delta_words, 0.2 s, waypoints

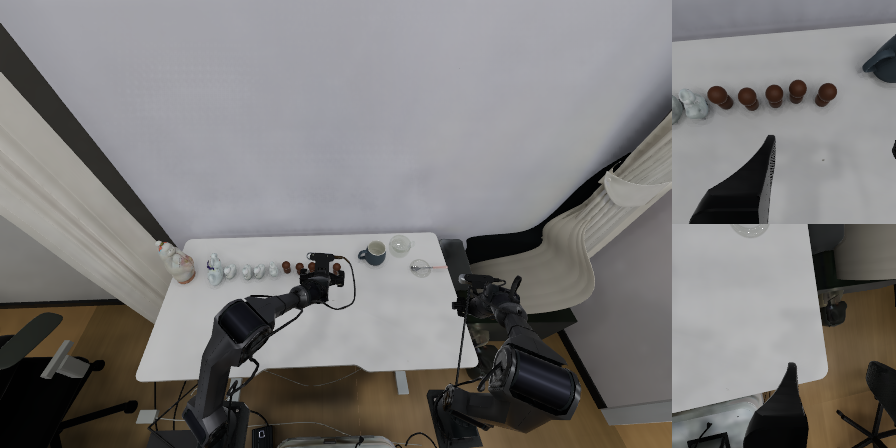R 427 825 324, 13 96 25, 99 -10 -13, 61. L -40 866 471, 2 77 64, 100 1 -5, 99. Camera 1057, 0 78 63, 100 -1 0

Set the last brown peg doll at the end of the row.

done
